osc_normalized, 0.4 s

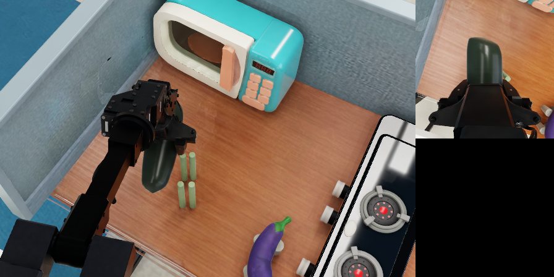R 303 103 119, 15 5 -99, 38 -92 1, 47. Camera -11 -160 857, 42 25 -87, 51 -86 0

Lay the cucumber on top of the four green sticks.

[0.001, -0.180, 0.029, -0.015, 0.005, 0.147, -0.45]
